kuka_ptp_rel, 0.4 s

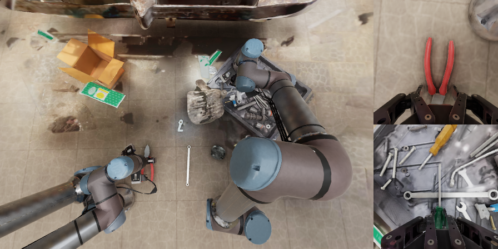R joints 84 -52 84 -127 -90 -100, 725 -275 30, 8 0 -100, -99 -7 -8, 22. L joints 28 -114 156 -132 -90 -68, 220 201 22, 0 0 -100, -12 99 0, 70. Camera 309 -42 814, 16 3 -99, 5 -100 -2

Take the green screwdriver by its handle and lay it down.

R: PTP_REL {A1 -3.54, A2 -8.55, A3 2.27, A4 12.99, A5 4.68, A6 -2.14}
R: GRIP(0.3)
L: PTP_REL {A1 -4.83, A2 -12.06, A3 -1.99, A4 4.06, A5 2.90, A6 -3.54}
L: GRIP(54.8)
